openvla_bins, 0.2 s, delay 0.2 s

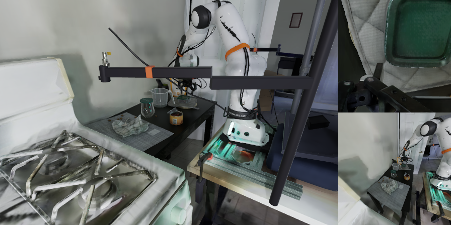R 140 -143 1482, 0 91 41, -88 -19 44, 89. Camera 539, 0 -91 -41

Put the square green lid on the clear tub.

128 116 124 128 128 128 255
